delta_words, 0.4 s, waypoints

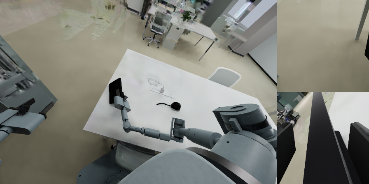R 25 704 468, -23 17 96, 74 67 6, 51. L -405 611 252, 7 40 92, 100 2 -8, 88. Base. Head -34 60. Camera 803, 22 80 57, 96 -27 0

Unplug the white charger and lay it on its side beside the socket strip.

R right 2 up 7 near 7 tipaway 0 open 10 L right 0 B500500500
